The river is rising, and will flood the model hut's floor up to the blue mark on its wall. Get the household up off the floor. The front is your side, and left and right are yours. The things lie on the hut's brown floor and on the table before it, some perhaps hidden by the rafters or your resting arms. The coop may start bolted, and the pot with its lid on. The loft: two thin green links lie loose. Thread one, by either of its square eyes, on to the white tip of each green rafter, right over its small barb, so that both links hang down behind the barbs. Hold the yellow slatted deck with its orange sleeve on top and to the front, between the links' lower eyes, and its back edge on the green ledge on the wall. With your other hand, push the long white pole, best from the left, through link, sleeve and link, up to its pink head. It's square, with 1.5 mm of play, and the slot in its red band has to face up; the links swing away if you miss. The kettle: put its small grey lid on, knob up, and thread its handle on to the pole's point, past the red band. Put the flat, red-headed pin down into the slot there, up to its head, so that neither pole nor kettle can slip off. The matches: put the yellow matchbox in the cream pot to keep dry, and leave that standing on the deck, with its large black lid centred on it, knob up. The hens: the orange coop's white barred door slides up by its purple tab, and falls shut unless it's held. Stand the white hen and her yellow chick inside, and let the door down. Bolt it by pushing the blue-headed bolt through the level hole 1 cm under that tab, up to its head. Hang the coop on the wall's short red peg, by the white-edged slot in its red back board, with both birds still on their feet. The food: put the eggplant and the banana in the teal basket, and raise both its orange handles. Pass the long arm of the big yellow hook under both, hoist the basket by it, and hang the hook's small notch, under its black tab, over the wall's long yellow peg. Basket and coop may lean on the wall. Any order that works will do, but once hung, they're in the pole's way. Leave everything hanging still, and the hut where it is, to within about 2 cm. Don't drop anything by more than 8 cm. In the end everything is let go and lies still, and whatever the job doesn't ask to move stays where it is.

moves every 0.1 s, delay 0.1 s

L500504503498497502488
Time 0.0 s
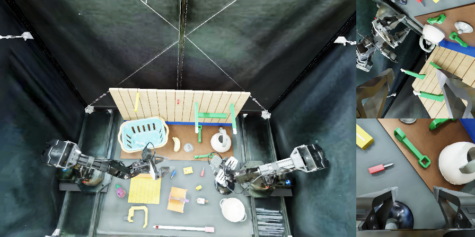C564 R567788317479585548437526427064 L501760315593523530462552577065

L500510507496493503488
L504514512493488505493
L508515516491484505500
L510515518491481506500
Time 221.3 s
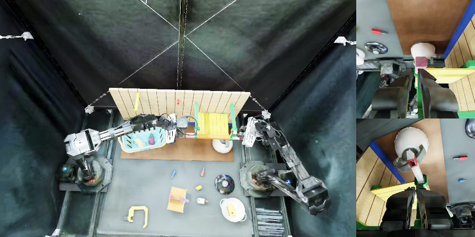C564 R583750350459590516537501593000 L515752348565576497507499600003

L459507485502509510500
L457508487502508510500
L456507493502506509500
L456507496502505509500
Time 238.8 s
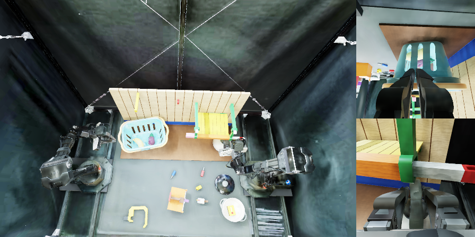C564 R580774357486521597401498486023 L420779351576565502497500600000

R500500500500500500478
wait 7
R501496497
R502492494
R508493493500504500490
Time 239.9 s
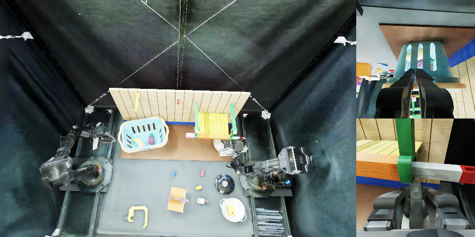C564 R580774357486521597401499486023 L420779351576565502497500600000

R513496493500508500490
R516498495500510501490
R511498496500507501490
R511499496500507500490
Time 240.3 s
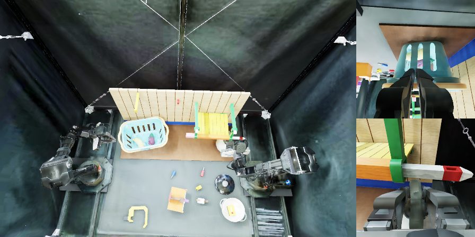C564 R584772355493521598400499493023 L420779351576565502497500600000

R514499496500508500490
R516499495500509500490
R511499497500507500490
R510499497500507500490
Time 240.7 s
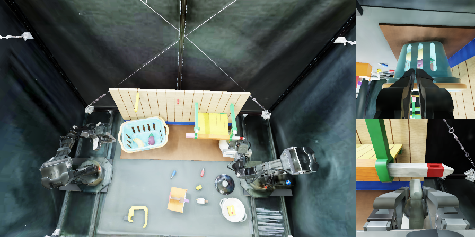C564 R589772354504521598400499504023 L420779351576565502497500600000

R513499496500508500490
R516500495500509500490
R511500496500506500490
R511500497500507500490
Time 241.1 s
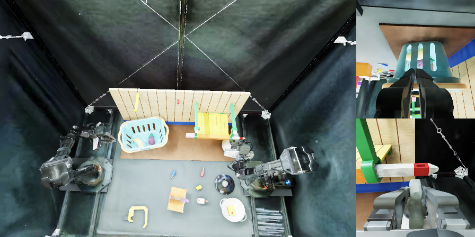C564 R594772353513521597401499513023 L420779351576565502497500600000

R513499498500508501490
R517499498500510501490
R512499498500508501490
R513499499500508501490
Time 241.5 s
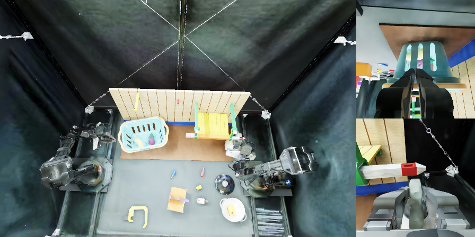C564 R598772352522521595402500522023 L420779351576565502497500600000

R516498499500510500490
R519498499501511501490
R514499499501508501490
R514499499500508500490
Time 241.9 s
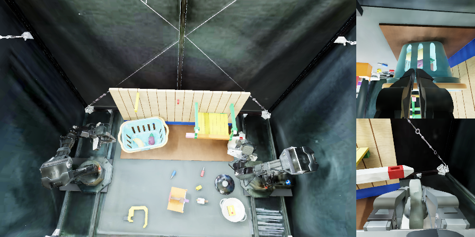C564 R602771351531521593405500531023 L420779351576565502497500600000

R517499499500510500490
R520499499500512500490
R514499499500508500490
R512496497500507500490
